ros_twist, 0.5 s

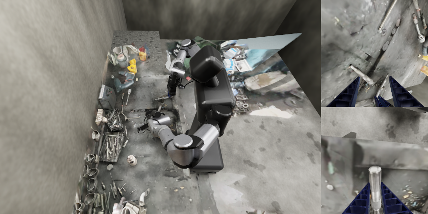R 237 -229 24, 7 1 -100, -24 97 -1, 19. L 384 34 114, 30 -57 -77, 55 -55 62, 51. Camera 292 610 1080, 1 -57 -82, -100 -3 0

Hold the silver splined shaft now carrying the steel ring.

right_twist: {linear: {x: 0.000, y: 0.001, z: -0.001}, angular: {x: 0.00, y: 0.00, z: 0.00}}
right_gripper: {position: 0.000}
left_twist: {linear: {x: 0.001, y: 0.001, z: 0.000}, angular: {x: 0.00, y: 0.00, z: 0.00}}
left_gripper: {position: 0.052}
